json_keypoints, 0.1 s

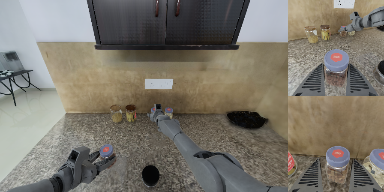R 670 -51 66, 87 8 -49, 8 -100 -1, 96. L 252 218 126, 76 -35 -54, -41 -91 2, 74. Base. Camera -105 28 675, 87 1 -50, 1 -100 0
{"right": {"points": [565.1, -60.5, 124.1, 664.7, 6.5, 66.1, 674.3, -109.3, 65.4]}, "left": {"points": [160.5, 260.1, 190.9, 233.3, 175.1, 127.2, 271.3, 260.5, 125.3]}, "base": [0.0, 0.0, 0.000]}

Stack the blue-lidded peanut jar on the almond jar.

{"right": {"points": [541.2, -58.8, 135.1, 641.0, 9.2, 77.8, 650.8, -108.0, 76.6]}, "left": {"points": [197.0, 234.1, 198.3, 267.2, 149.5, 134.9, 305.5, 222.6, 133.4]}, "base": [-0.3, -0.2, 0.000]}
